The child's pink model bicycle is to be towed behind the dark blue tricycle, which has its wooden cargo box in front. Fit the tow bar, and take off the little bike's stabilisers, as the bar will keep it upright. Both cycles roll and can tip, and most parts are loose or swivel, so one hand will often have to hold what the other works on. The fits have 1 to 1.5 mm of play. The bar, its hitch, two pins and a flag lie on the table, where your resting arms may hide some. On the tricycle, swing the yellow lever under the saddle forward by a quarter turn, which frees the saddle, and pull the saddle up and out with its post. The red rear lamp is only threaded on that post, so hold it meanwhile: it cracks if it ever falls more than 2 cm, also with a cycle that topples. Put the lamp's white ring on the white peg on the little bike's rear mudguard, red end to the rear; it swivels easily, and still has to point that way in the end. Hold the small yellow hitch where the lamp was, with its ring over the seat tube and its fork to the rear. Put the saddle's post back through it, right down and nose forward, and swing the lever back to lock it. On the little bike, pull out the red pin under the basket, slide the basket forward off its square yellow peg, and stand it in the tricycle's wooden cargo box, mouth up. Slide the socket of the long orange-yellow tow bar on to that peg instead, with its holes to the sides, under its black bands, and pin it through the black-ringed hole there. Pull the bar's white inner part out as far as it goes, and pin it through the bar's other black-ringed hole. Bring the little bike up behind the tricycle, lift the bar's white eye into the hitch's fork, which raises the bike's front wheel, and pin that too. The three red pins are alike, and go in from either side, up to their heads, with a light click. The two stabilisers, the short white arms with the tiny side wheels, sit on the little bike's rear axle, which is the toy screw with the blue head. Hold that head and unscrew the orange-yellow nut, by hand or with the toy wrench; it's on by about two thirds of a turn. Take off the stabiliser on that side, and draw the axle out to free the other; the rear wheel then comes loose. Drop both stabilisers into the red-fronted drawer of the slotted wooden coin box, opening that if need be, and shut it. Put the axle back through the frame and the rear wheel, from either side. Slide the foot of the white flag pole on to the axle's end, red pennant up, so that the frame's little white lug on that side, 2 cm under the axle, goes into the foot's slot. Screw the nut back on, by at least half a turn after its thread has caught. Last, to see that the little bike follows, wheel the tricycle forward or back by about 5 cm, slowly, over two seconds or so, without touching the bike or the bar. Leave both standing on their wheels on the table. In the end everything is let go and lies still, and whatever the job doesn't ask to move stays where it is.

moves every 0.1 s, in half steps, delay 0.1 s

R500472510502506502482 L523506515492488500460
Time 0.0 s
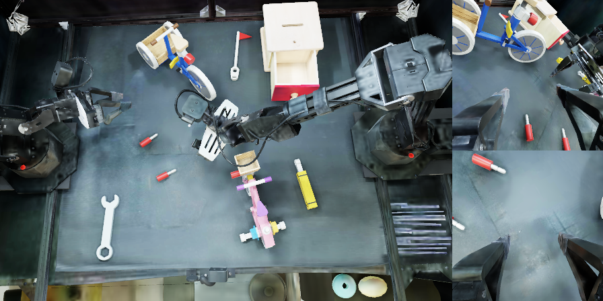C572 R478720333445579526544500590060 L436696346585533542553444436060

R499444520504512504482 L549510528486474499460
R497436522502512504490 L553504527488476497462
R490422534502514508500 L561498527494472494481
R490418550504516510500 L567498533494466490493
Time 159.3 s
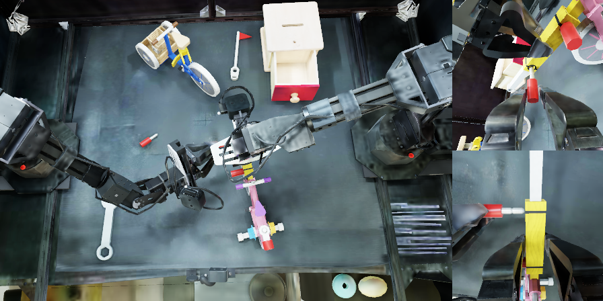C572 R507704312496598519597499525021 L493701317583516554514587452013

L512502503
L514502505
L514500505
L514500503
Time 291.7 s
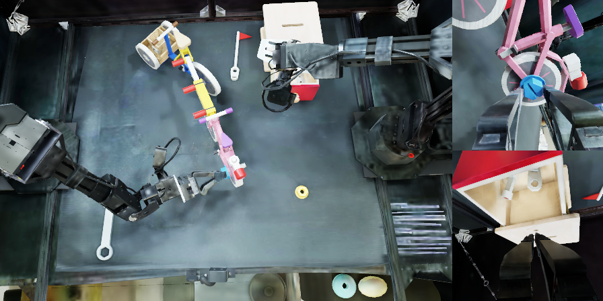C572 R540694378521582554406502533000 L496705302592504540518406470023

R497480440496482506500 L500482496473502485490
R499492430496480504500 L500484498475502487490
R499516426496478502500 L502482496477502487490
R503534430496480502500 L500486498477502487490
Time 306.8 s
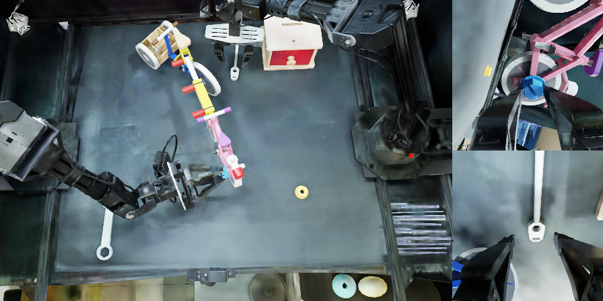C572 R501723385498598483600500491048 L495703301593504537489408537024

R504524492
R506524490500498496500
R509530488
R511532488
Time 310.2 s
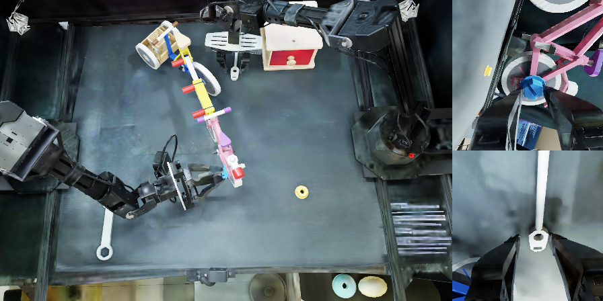C572 R501729383499599483600499491029 L495703301593504537489408537024

R500500502500500500478
R500500502500500500478
R498500500500500502478
R500466498508494506490
R502434496512490509490
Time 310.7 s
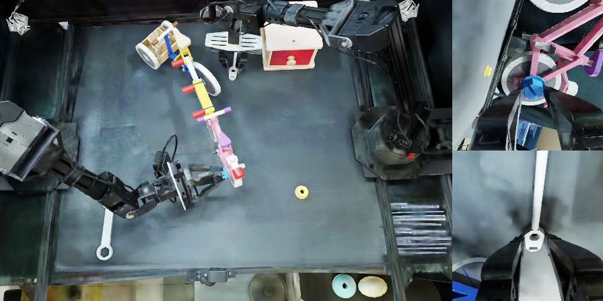C572 R501729383499599483600499491023 L495703301593504537489408537024

R501424488521480517490
R499432480529472521490
R501452472531468523490
R504460466531466523490
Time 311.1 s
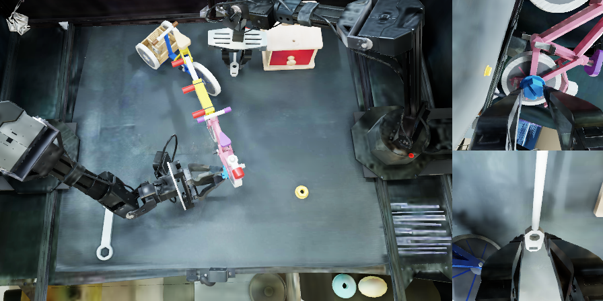C572 R502719381492600494600508503023 L495703301593504537489408537024

R508468462529464521490
R508470460529464521490
R510478462529464519490
R512480461527462519490
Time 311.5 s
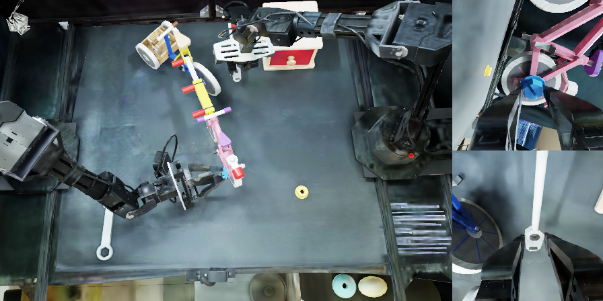C572 R503715374480598508595517525023 L495703301593504537489408537024

R512482461527460519490
R510484460527462519490
R512488459527462521490
R512490457525460521490
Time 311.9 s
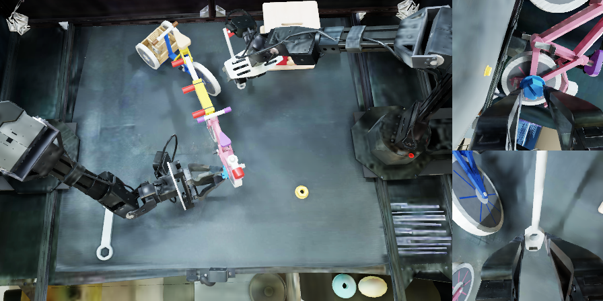C572 R505712367467593518585521548023 L495703301593504537489408537024

R512492455525460521490
R512492455523462521490
R514492449521464525490
R517492441519466529490
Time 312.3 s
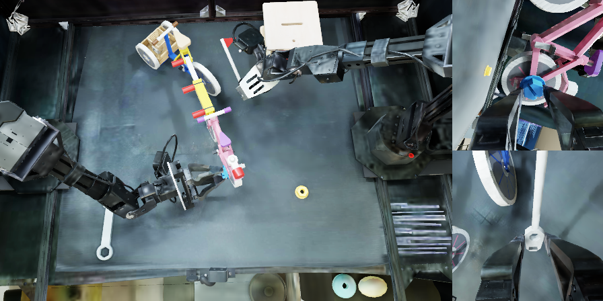C572 R507711360451585521569523569023 L495703301593504537489408537024

R519494433512470537490
R522496425508472540490
R524494421504472540490
R524496419504472538490
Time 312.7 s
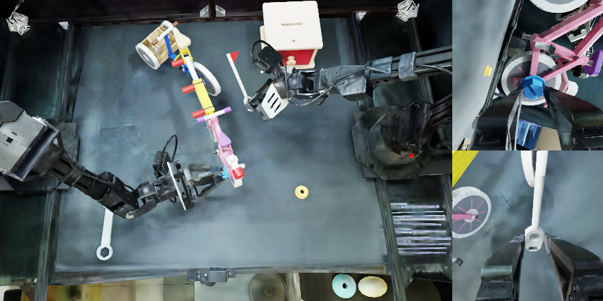C572 R511709348431570517550530581023 L495703301593504537489408537024

R521498427510468533490
R519498433515464529490
R519498441517464527490
R519498441519462525490
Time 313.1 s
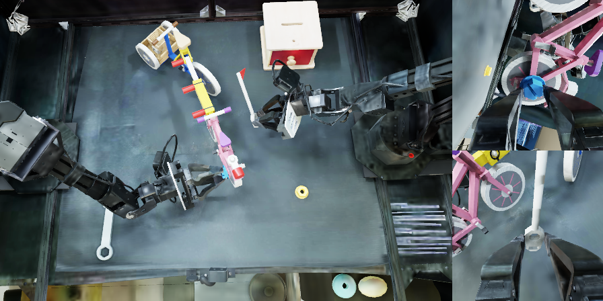C572 R514707336416554506528533590023 L495703301593504537489408537024

R519500439519462523490
R519504435519460521490
R515504435517462523490
R515504431513462525490
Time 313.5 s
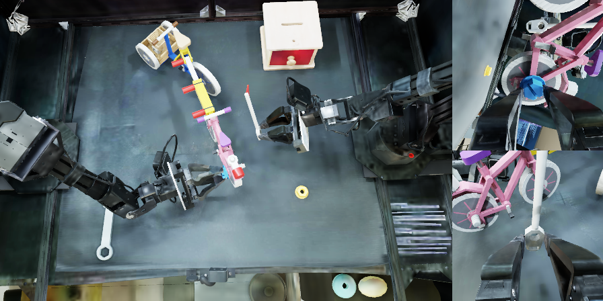C572 R516705326409540492502524597023 L495703301593504537489408537024

R509502430511462527490
R505502432509462524490
R504504454505474516490
R496504464501480514490
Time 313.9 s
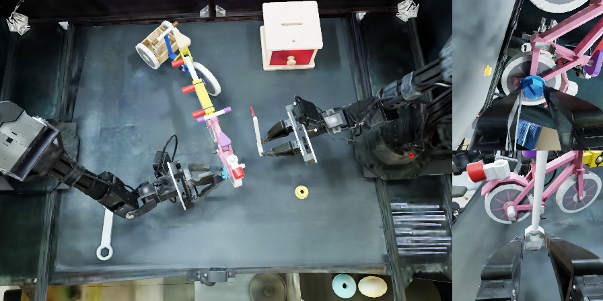C572 R516704315407527474477514596023 L495703301593504537489408537024

R490506467501482514490
R484504467501482516490
R483500471501484516490
R489500483500490510490
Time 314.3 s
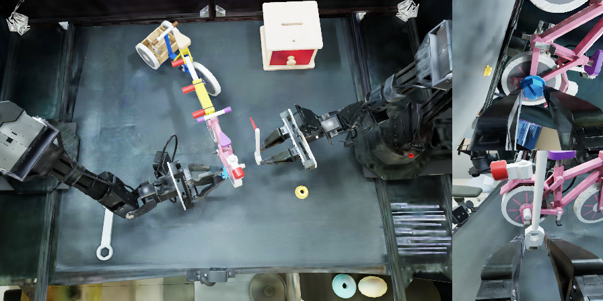C572 R514704310408519465466511594023 L495703301593504537489408537024

R490502490
R486504493
R486504493
R486504493
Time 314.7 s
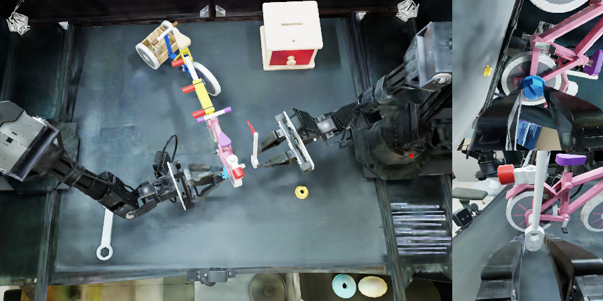C572 R512704308409516462463510592023 L495703301593504537489408537024

R486506493
R486508493
R490506496
R496506498
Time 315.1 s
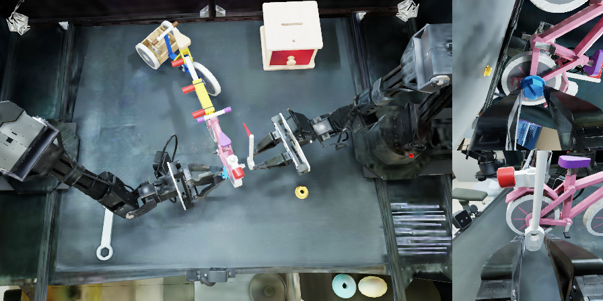C572 R510703307409516462463509592023 L495703301593504537489408537024

R498506500
R498504500
R500504500
R500506500
R500504500
hold
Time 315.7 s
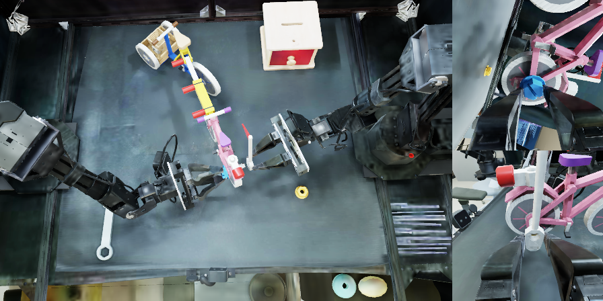C572 R510704307409516462463509592023 L495703301593504537489408537024

hold
hold
R494502498
R488502497500496500490
R490502498
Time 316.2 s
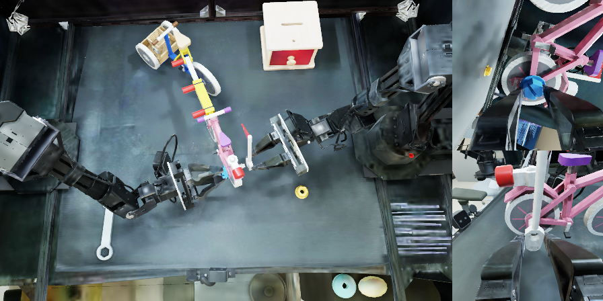C572 R509704307409516462463510592023 L495703301593504537489408537024

R496502500
R500504504
R500504506
R500502506
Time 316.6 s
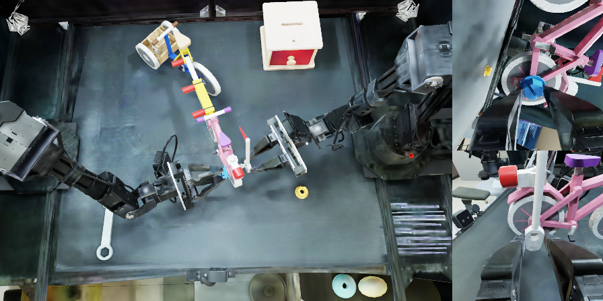C572 R508704305410516459460509591023 L495703301593504537489408537024

R500500506
R500502506
R500500504
hold
hold
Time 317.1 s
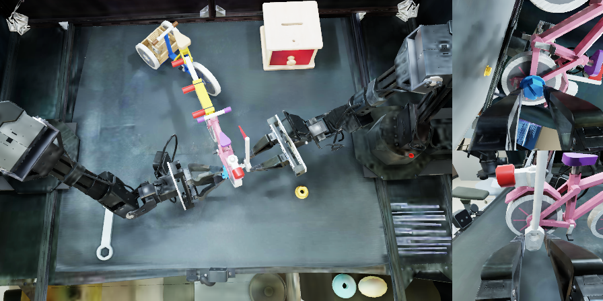C572 R508705306410516460461509592023 L495703301593504537489408537024

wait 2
R496500500
R490498498
R484498495
R482500491
R488500489
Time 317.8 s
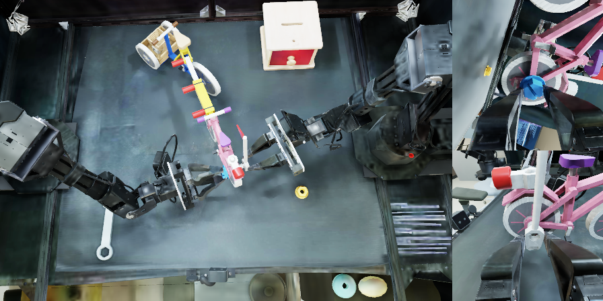C572 R507705306410517460461510592023 L495703301593504538489408537024

R486498491
R484498491
R484498491
R484498493
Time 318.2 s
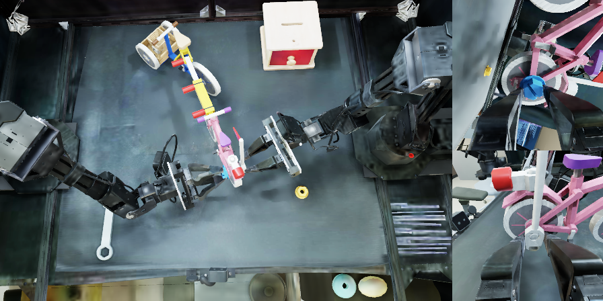C572 R505705305410517460461510592023 L495703301593504538489408537024

R484498491
R486498491
R490498494
R494498496
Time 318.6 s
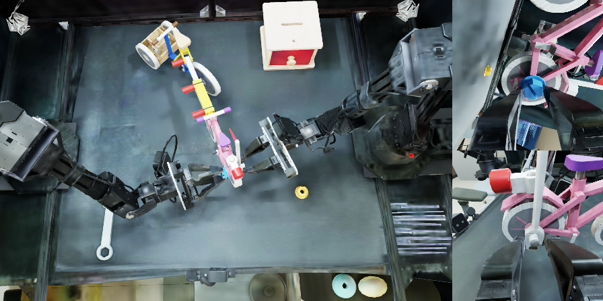C572 R503705304410517460461510592023 L495703301593504538489408537024

R496498496
R496498496
R496498496
R496498498
R500500500
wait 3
R500498500500500500518
R500498500500500500518
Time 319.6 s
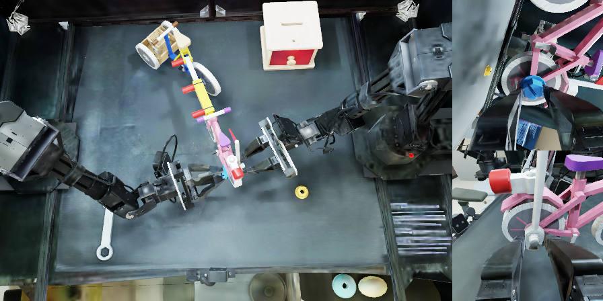C572 R503705304410517460461510592023 L495703301593504538489408537024

R500500500500500500515
hold
hold
hold
